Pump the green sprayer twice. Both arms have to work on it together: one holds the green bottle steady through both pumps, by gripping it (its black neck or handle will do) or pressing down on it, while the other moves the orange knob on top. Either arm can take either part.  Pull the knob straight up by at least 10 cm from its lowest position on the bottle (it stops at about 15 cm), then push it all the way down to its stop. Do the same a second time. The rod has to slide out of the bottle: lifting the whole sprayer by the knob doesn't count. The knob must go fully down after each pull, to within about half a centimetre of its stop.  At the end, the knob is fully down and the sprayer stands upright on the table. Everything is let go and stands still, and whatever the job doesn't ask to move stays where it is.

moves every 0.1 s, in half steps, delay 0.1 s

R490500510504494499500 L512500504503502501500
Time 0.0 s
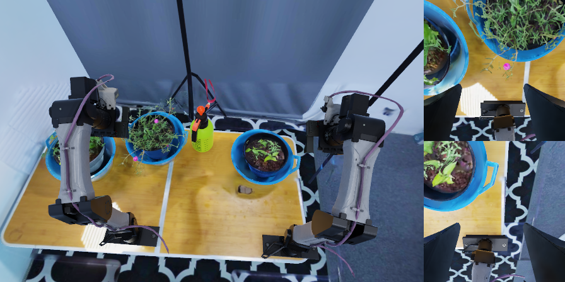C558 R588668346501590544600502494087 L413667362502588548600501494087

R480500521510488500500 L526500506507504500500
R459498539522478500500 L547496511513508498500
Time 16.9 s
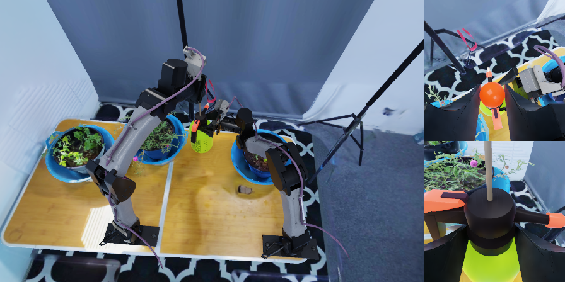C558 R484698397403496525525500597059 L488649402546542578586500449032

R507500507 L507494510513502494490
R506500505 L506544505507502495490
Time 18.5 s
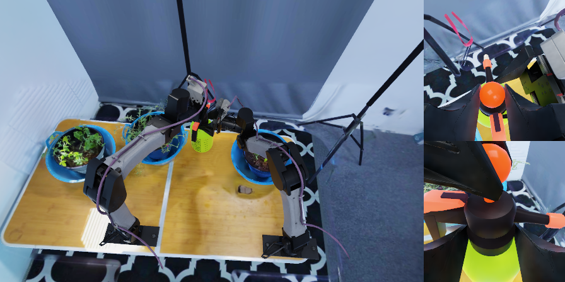C558 R485698398404496528528501596059 L489677403549536580585501447032

L497536495
L497520495
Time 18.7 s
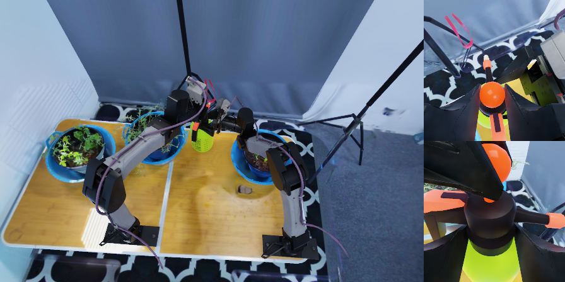C558 R485698398404496528528500596059 L489677403549534580585501447032

L497506495494498502490
L498504497494498502490
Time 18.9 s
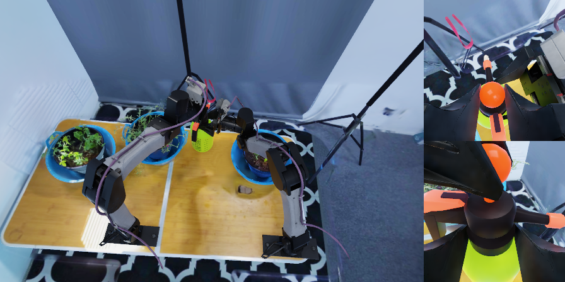C558 R485698398404496528528500596059 L489677403549534580585501448032

L499504498
L500504500
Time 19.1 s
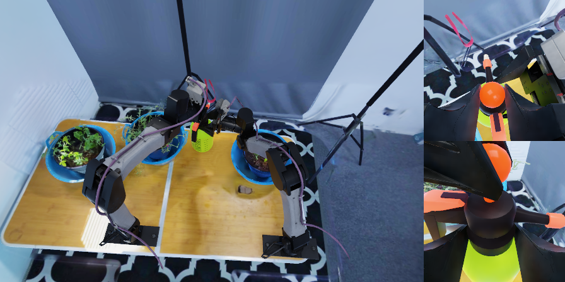C558 R485698398404496527527500596059 L489678403549535580585501448032

hold
L500504500
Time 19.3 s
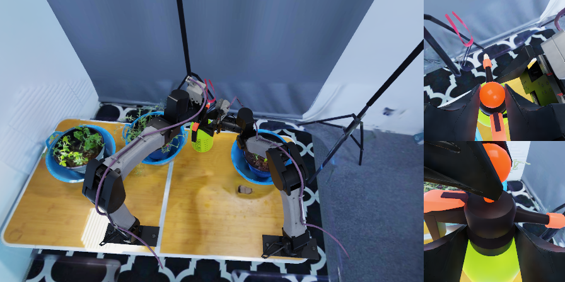C558 R485698398404496527527499596059 L489678402549536580585501448032

L500504500
L502504499
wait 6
R500500500497500499524 L500502500499500498525
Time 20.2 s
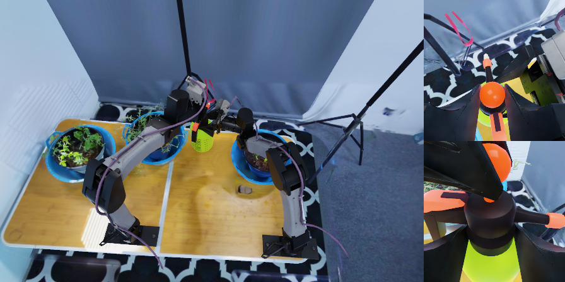C558 R485698398404496527527499596059 L489678402548536580585501448032

R501500502497500499524 L500504500499500498525
R501496502498500501517 L501502502499500498518
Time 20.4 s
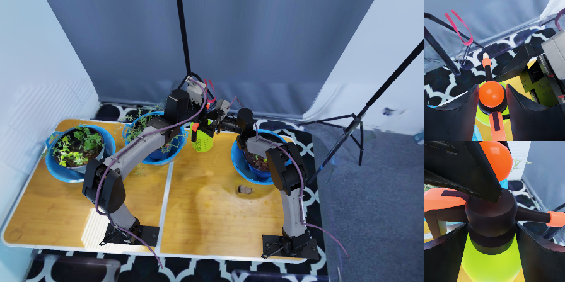C558 R485699397404496527527500596073 L489678402548537579585501448046

R500490507 L500494500
R500490507 L500492500
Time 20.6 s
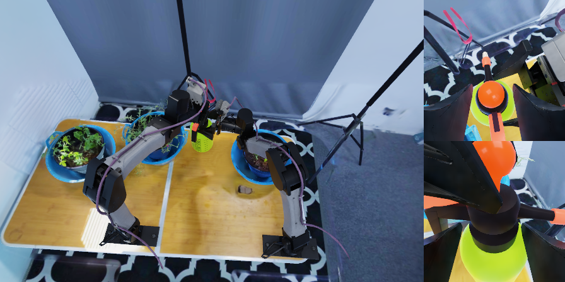C558 R485699397403497526526501597081 L489679402548537579585500448056

R500490507 L500492500
R517484503 L498476497
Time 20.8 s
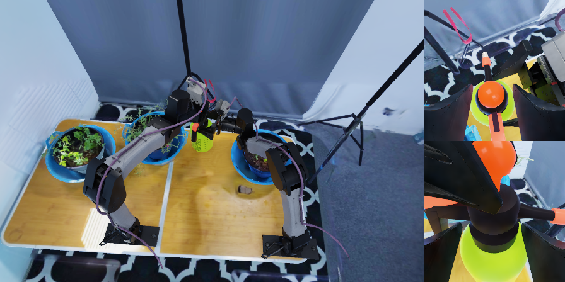C558 R485699397403497526526501597081 L489679402548537579585500448056

R530480498 L495460493
R559460486501512502500 L490426485
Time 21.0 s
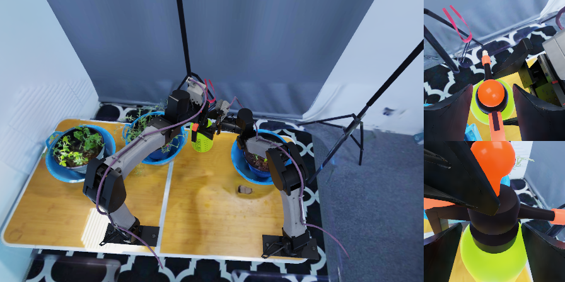C558 R485699396403497526526502597081 L489680402548540578585500448056

R582438475503520501500 L486394480508500497500
R581392476506530501500 L484378477511500495500
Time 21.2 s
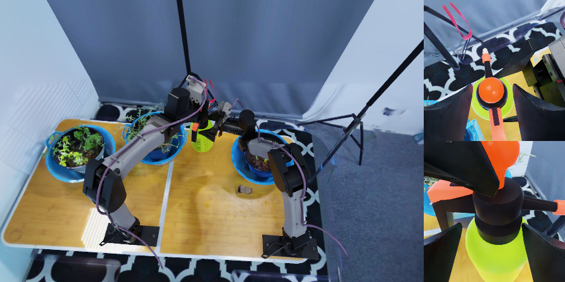C558 R488698394404498527527503596081 L488677401547542578585500448056

R567364480507538503500 L485364474514500493500
R541400493508530502500 L486390480514500493500
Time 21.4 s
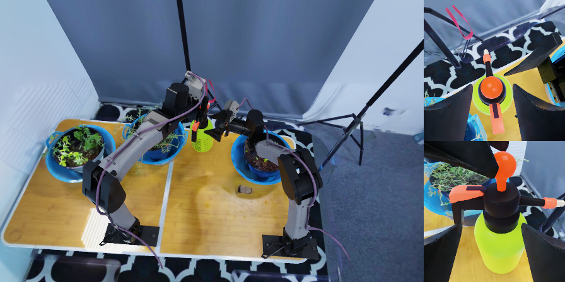C558 R494690390406498533533503594081 L487671400547543577585500448056

R527450508508522502500 L491422487513500494500
R517506517499514498500 L493456490509500496500
